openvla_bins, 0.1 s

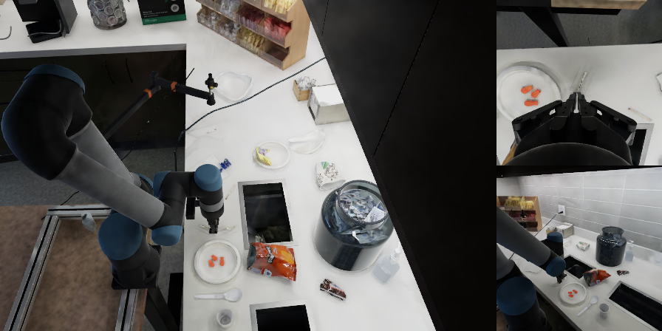R -115 211 1244, -1 63 77, -5 -77 63, 4. Camera 1128, 1 -64 -77

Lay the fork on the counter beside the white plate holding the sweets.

128 128 128 128 128 128 1
